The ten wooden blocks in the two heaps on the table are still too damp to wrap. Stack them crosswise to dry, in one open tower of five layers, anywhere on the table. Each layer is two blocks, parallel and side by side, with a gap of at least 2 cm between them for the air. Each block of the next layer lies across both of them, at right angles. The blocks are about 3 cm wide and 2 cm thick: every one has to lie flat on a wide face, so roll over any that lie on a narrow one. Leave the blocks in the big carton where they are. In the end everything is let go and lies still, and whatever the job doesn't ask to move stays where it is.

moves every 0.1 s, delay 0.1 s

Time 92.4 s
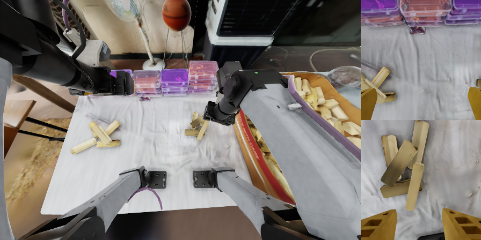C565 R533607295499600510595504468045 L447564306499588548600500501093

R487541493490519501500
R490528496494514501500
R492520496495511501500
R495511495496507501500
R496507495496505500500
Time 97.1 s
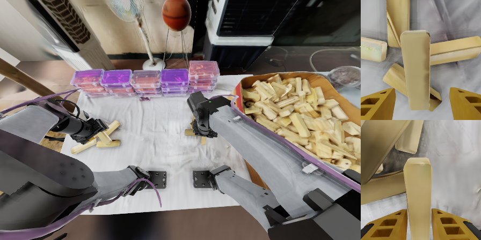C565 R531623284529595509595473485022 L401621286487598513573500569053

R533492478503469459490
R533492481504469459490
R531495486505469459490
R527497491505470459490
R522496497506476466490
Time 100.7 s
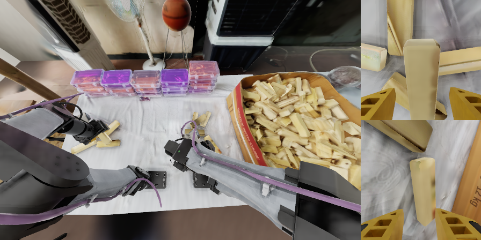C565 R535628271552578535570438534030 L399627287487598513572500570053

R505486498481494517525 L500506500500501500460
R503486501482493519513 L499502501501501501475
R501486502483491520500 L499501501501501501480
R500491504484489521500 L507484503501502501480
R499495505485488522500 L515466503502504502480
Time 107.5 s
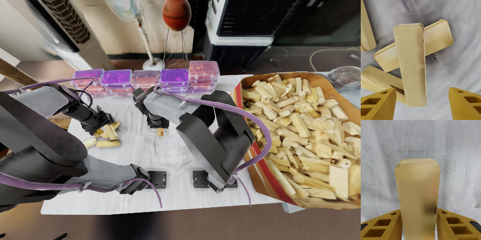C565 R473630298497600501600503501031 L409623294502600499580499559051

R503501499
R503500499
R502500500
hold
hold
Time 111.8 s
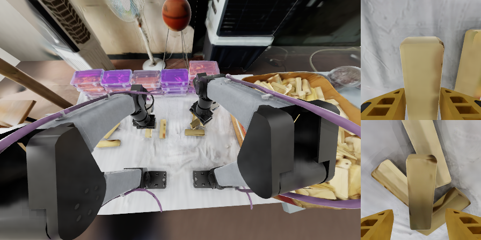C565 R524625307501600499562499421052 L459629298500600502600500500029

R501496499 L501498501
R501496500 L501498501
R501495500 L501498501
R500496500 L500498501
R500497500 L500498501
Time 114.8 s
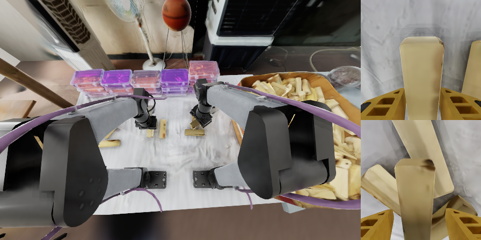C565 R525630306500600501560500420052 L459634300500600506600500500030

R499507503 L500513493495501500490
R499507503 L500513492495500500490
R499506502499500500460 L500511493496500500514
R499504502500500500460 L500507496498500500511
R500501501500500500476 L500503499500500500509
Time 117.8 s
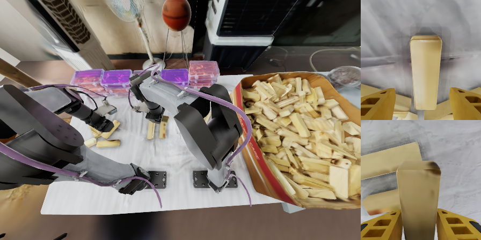C565 R470624308498600502513498599031 L401629299499600501587501451053

R491503495498484499490 L502500498
R492497496499490501490 L502500498
R492493497500493502490 L503501498
R492491497500495502490 L503501498
R492491497500496502490 L503501498
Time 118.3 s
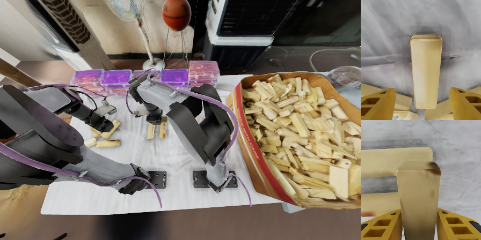C565 R470627307500600500502500600031 L401629299499600501587501451053

R492491497500497502490 L502501499
R493492497500497502490
R497494497
R500496498
R501497499
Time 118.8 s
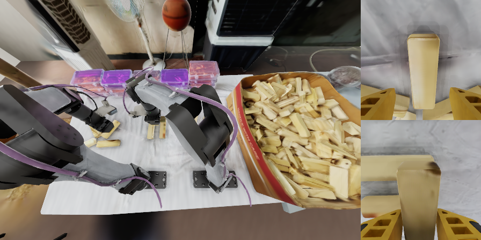C565 R468626307498600500499500600031 L402629299500600500587500451053

R501497500
R501498500
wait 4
R500506499 L500508500
R500513498 L500516500
R500519498 L500521501
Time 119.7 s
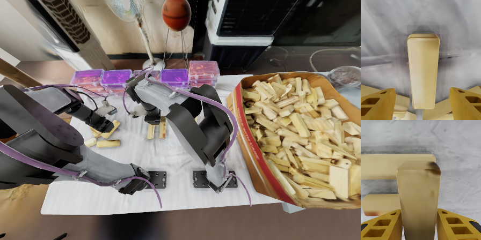C565 R468625306498600500499500600031 L402630299501600499587499451053

R500524498 L500525501
R498520499 L500522501
R497517500 L499517502
R497514500 L498511503503500502500
R499514499 L498508503503500502500
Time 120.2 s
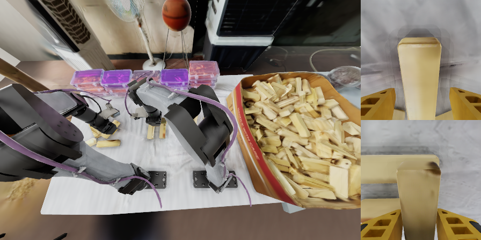C565 R468629306498600500499500600031 L402636298501600499587498451053

R499513499 L499507502
R500513498 L500507501
R500512498 L500506501
R500512498 L500506501
R500511498499501499514 L500505501
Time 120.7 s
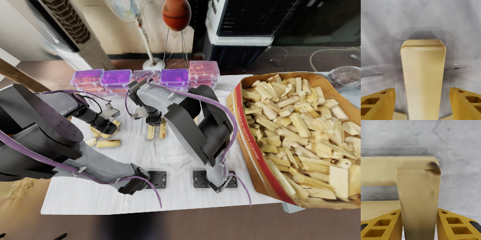C565 R468630306497600501499499600031 L402637298501600500587499451053

R500509499499501499510 L499503501
R500507500499501499508 L499502501500500501460
R501506499 L499501501500500500460
R503478499500504500500 L500500500500500500474
R504451499501506501500 L500500499500500500477
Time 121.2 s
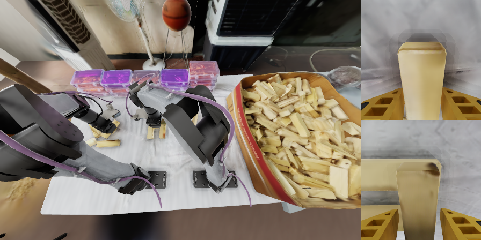C565 R468631306498600500500500600041 L402638299500600501587500451033

R518445501501520501500 L508478499500503501477
R530444505502533502500 L516457499501506502477
R546456505501544502500 L541450496501517502490
R556470507500550501500 L564447493501528502490
R560484505498552500500 L581456487499537501490
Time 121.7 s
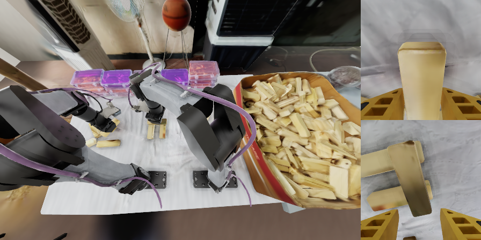C565 R477620308496600502534499594041 L410628300497600504581505441033

R556490504498552500500 L586467480496539500490
R552491505500551500500 L583472478495539500490
R550490508502551501500 L580473478496539501490
R549491511504551502500 L578473478496538502490
R549492513505552502500 L576474476496537503490
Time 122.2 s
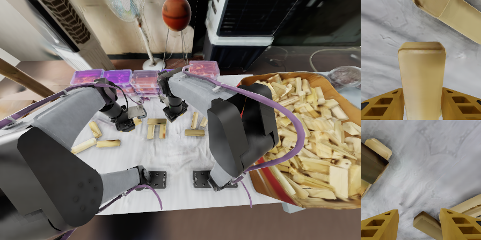C565 R498623308500600497583502555041 L445618297499600505539505408033

R548493513505552502500 L566487476495532503490
R547494513505551501500 L554501476495528503490
R542498512505546501500 L531517478495519503490
R537502512505541500500 L514525484496512502490
R527506510504531499500 L503517494500506502490
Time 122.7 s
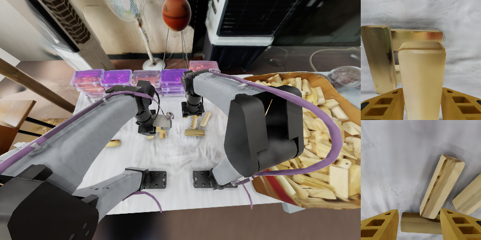C565 R516627311500600496600500498041 L467621290500600498503498400033

R519508510504523499500 L501507503503504501490
R512504508504514499500 L500499506504503501490
R508501506503509499500 L500497504503503501490
R507499505502505498500 L500497501502503502490
R507498504502504498500 L500497500501502502490
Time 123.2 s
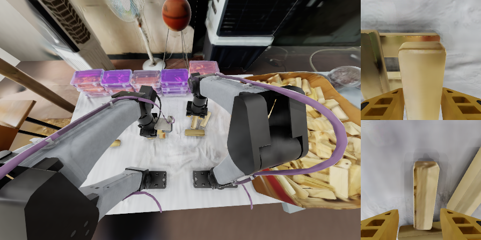C565 R519629313499600499598501480041 L467623290500600499501499400033

R507498503501503498500 L499497500
R507498502501503499500 L498497501
R506498502 L498497501
R505498502 L498498501
R503498501 L499498500
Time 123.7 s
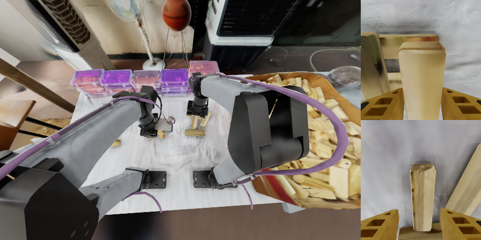C565 R521629313499600499597501477041 L467623290500600499500499400033

R502498501 L499498500
R501498501 L500498500
R501498501 L500498500
R501498501 L500498500
R501498501
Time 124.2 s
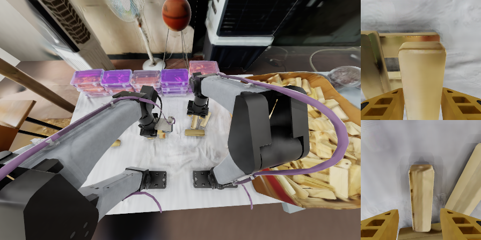C565 R521629313499600499597501477041 L467623290499600500500500400033

R501498501
R501498500
R500498500
R500498500
R500498500
R500498500
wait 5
R499506498 L501509500
R499514496 L502519500
R499520496 L502526500
R498522498 L502532500
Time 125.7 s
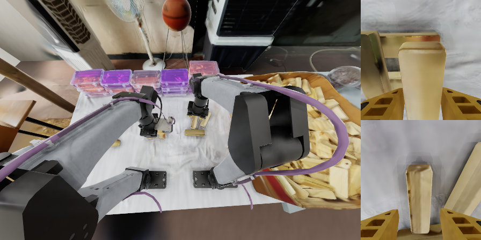C565 R521632312500600498597500477041 L467625290499600500499500400033

R497518502 L502528503
R497517503 L502523504
R498515501 L502517505
R498513500 L502514503
R498512499 L501513501
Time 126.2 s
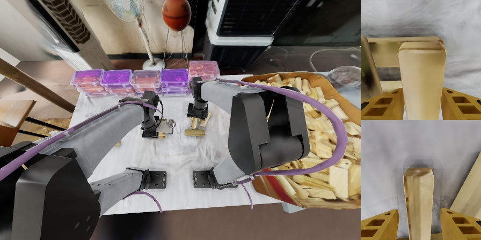C565 R521634313499600501597501477041 L467629290499600501499501400033

R498512498 L501512499
R498512497 L501512499
R498512497 L501512498
R499511497498500499468 L501510499499500500514
R500509498498500499468 L501506500500499500511
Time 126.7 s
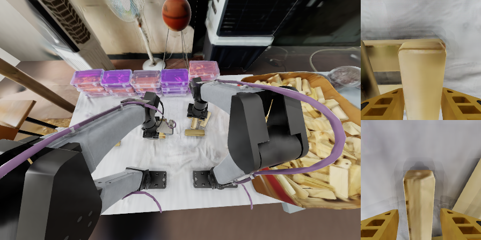C565 R521636313499600501597501477027 L467632290499600499499499400033

R500505499499500499482 L500503502501499500509
R500505499499500499482
R498480499500499500482 L498479500501497500500
R496455499501499500490 L497455500501494499500
R474446493502495500490 L478452501501481499508
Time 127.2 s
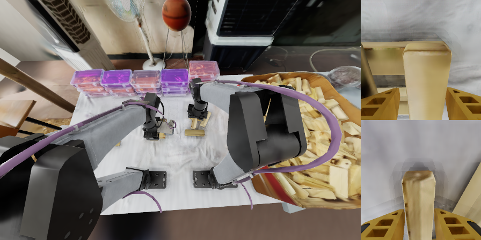C565 R521635312500600499597500477027 L468630290499600500500500400044

R452441489503492500490 L460457502502468499508
R434449480503489501490 L443477495498458499505
R431459475501490501490 L442489492496456498500
R434465474501493500490 L444493497498456497500
R435468476501494500490 L444495502499456497500
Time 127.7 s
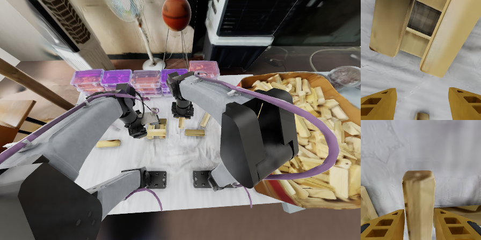C565 R496622307499600503600501493027 L447622292498600503549503413051

R442477479500495500490 L445497504499455497500
R450487480498496499490 L445497506501455497500
R468496484497498498490 L444496509502455498500
R479500489497500498490 L443496510503454498500
R490497494 L442496512504454499500
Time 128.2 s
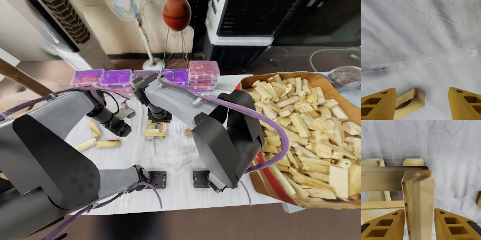C565 R476621300500600502600500502027 L423624292500600499590500456051

R495492497 L441497512504453499500
R497488499 L441497512504453499500
R497486499 L440498512504452499500
R497486499 L441498511504452499500
R497486499 L442498509504451498500
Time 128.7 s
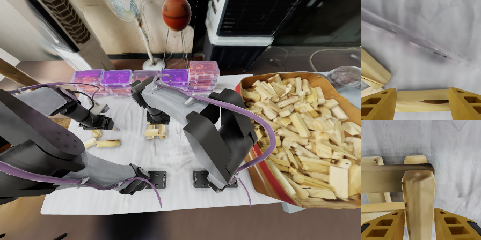C565 R476622300501600501600499500027 L398625296498600500599502515051

R497488498 L450501506503456497500
R499493497 L458504504501460497500
R500495497 L474508501500470496500
R500496499 L484510500499477496500
R499496500 L493505497499486496500
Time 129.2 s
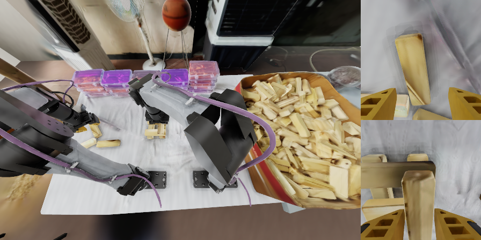C565 R475620299501600500600499500027 L381630298497600501582502557051

R499496501 L495500498500491497500
R499497501 L497495498500495498500
R499497501 L497494498500497498500
R499497501 L498495498500498498500
R499497501 L498495498
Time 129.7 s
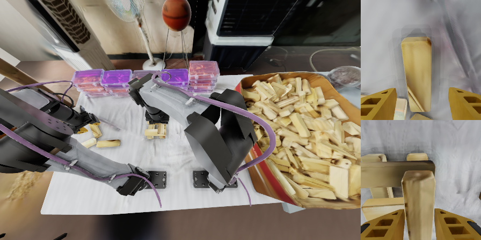C565 R475620299501600500600499500027 L380630299498600500579502561051

R499497501 L499497497
R499497501 L501499498
R499498501 L502500499
L502501501
L501500502
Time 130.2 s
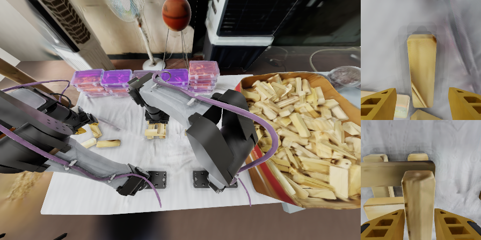C565 R475619299501600501600499500027 L380630297500600499578501563051

hold
hold
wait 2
R499507500 L500508501
R500514500 L500516501
R500519500 L499521501
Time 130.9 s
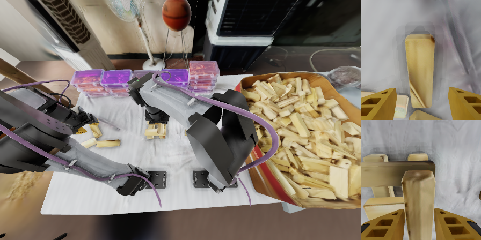C565 R475619300500600502600500500027 L380630298500600500578500563051

R501524499 L499525501
R502522498 L500523501
R502519498 L500519501
R502516498 L499513501
R503516497 L499510501
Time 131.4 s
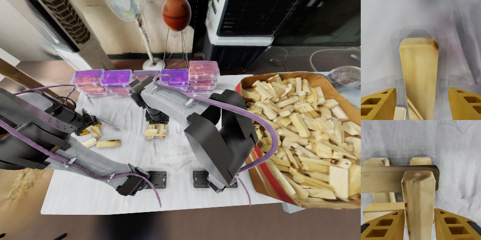C565 R474622300499600503600501500027 L380636298501600499578500563051

R503515497 L499508501
R504515497498499498490 L500508500
R504515496498499498490 L501508500
R504515496498500498490 L501508500
R503512497498500498514 L501507500500500501460
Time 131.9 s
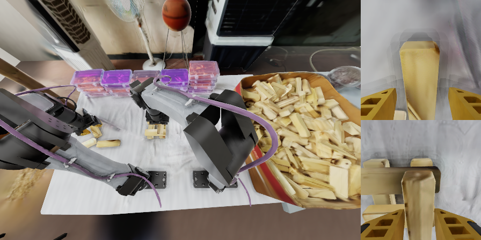C565 R475623300499600503600501500027 L380637298500600500578500563051

R501509499499500498511 L500504501501500501460
R501507500499499499508 L499502501501500501477
R501507499 L500502500500500500480
R504482497499497499500 L509479500501501501480
R506455496500494500500 L517457501501503502480
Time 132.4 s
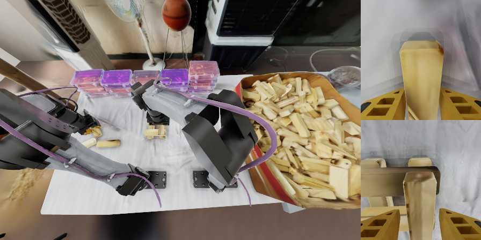C565 R475624300499600502600501501038 L380638298500600500578500563029

R521453494501481500515 L540452500502509502490
R534456493502468501515 L562449501502515502490
R549471488501458500508 L578454500501519502490
R558486487500453498500 L580462500501521501490
R557497486499449497500 L578468498500521501490
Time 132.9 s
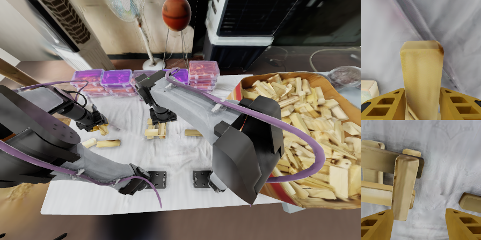C565 R486615298498600503594501533052 L403626299498600502588501548030

R553499488500446498500 L576471496500521501490
R549498490502445500500 L576470495500520501490
R546498493503445502500 L576470494500519501490
R544500495504445503500 L576471492499518501490
R542502496504445503500 L575473490499517501490
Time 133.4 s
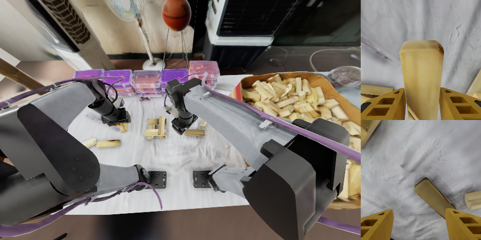C565 R509618292501600499559500581052 L435619301498600504598501518030

R534512497503449503500 L566480488498514500490
R525519499503453502500 L557486487497511500490
R512524502502462502500 L539496487497506500490
R504524505503471502500 L526503488497503500490
R500514508503482502500 L512500490
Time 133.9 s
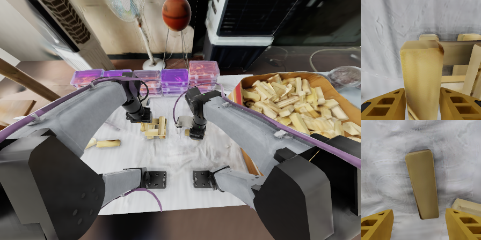C565 R520627290501600498512502599052 L458619299500600501600500498030

R499507507503490502500 L504495495
R499500506502495502500 L500492499
R500499504502498501500 L500492500
R501498502 L500492499
R501498501 L500492499
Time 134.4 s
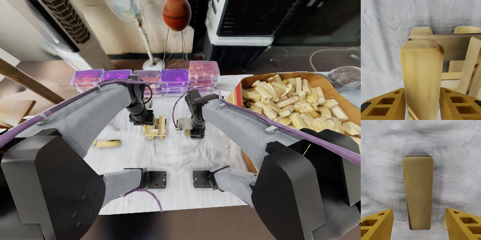C565 R520630292500600500504500600052 L459619298500600499600500499030

L500492499
L500492499
L500494499
L500496499
L500498498
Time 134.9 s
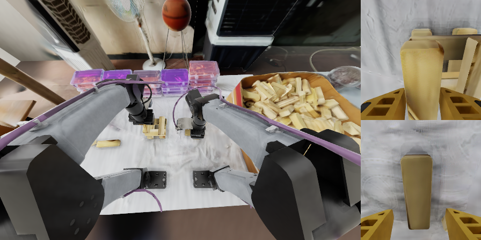C565 R520630292500600500504500600052 L459618299500600502600500499030

L499499499
L499499499
hold
hold
L499499501
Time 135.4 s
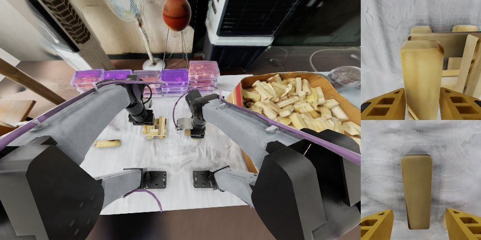C565 R520630292500600500504500600052 L459618298500600501600500499030

L500499502
L499499502
L499499502
L500499502
L500499502
hold
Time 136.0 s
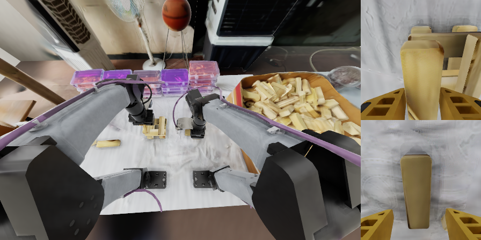C565 R520629292500600500504500600052 L459618298500600501600500499030

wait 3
R500508499 L500509500
R500516499 L500518500
R500522499 L500525500
R500525502 L500531500
R499522505 L500528501
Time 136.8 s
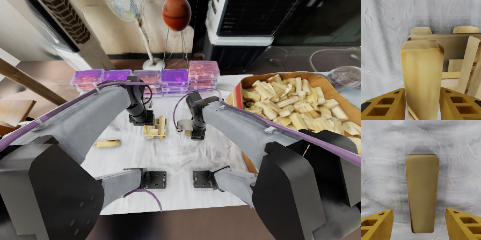C565 R520633290500600499504501600052 L459620297500600501600500499030

R498520505 L500524502
R498515505 L500518502
R498512504 L500515501
R498510503 L500514500
R499509502 L500514499
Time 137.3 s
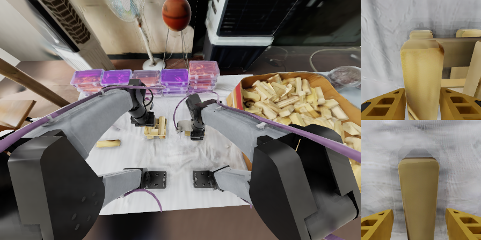C565 R520635291500600501504499600052 L459623298500600503600500499030

R499509501 L500514498
R499510501 L500511498
R500508500499499500460 L500506500500500500514
R499505501500499500460 L500504501500500500510
R499502501500500501476 L500504499500500500508
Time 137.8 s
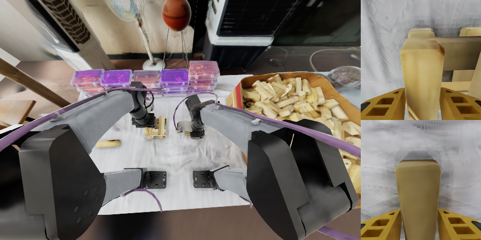C565 R520637291500600500504500600032 L459626298500600501600500499040

R499502501500500501477 L500501500
R494481504501499501477 L500476499501498500500
R489460505502499501477 L500453499502496500500
R471446510502499501490 L491439495503482499513
R457438513503499501490 L482433491503470499513
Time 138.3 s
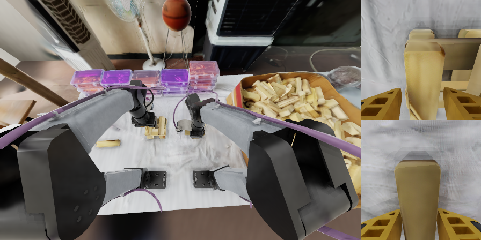C565 R517632294499600501503499600032 L459619300500600504600500503045

R447441510 L466453477499460498508
R448449504497502499490 L454473468496456498500
R449462503494503497490 L450491465495455497500
R447468503494503497490 L451497467497456497500
R444476504495503497490 L453505469498457497500
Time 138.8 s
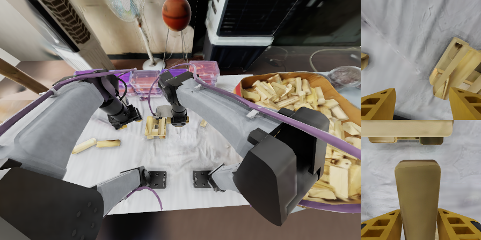C565 R492614303496600505497495600032 L440610294498600504583499555052

R442481505496503498490 L455511471499457497500
R448491504496503497490 L456514476500457498500
R455497503496504497490 L455518482502457499500
R471503499496504497490 L453521485502457499500
R482505496496503497490 L452523486502457499500
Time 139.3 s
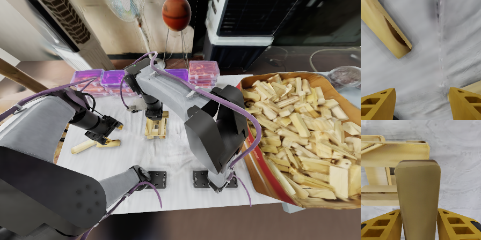C565 R469614308496600502497497600032 L420617282499600500540500592052

R493500494497503497490 L456523488502461499500
R496495495499502498490 L461524491502465500500
R497491496 L472522495501474501500
R498490496 L479521498501481501500
R498490496 L488513500501489501500
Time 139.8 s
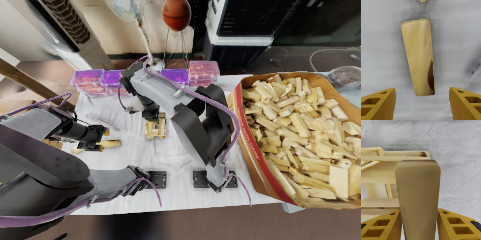C565 R468616307498600500498500600032 L407627278500600499500501600052

R498490496 L493506500501493501500
R499492496 L497501500501496501500
R501496497 L498500499501497500500
R502498499 L499500498
R502498501 L500500498
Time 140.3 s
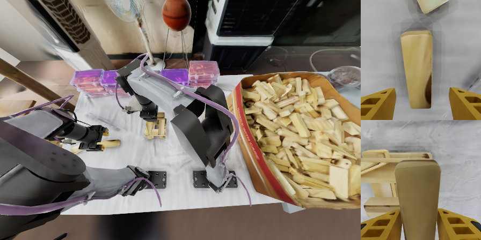C565 R467614306499600500499500600032 L405629278499600500495500600052

R501499502 L500500498
hold
hold
hold
hold
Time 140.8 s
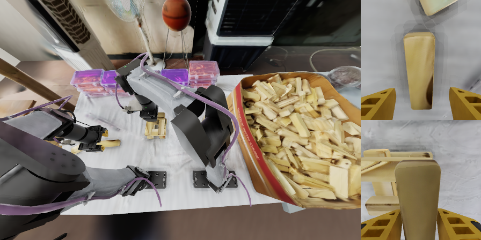C565 R467614306499600500499500600032 L405629278499600500493500600052

hold
R501508501500500501490 L501508500
R502515501500501502490 L501516500
R501521501 L500520500
R500522501 L498521502
R497515503502500504490 L495516504
R497511503502500504490 L495511505
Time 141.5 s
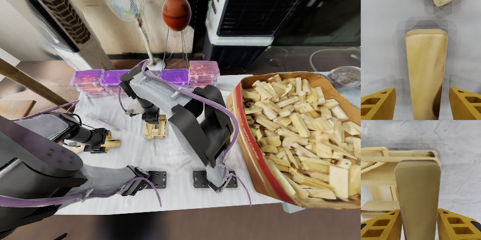C565 R468620305500600499499501600032 L406636277501600499493502600052

R497507502501500503490 L495506505
R498505501 L496503504
R499505501 L497502503
R499505501 L498502502
R499505501 L499502502
